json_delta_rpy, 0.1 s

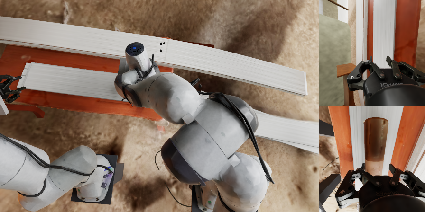R 467 100 62, 0 1 -100, 100 -2 0, 88. L 395 711 140, 74 -31 -60, -62 3 -78, 55. Camera 90 -23 948, 28 2 -96, 8 -100 0

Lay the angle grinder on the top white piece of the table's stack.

{"right": {"position": {"x": -0.2, "y": 0.3, "z": 20.1}}, "left": {"grip": 0.62}}
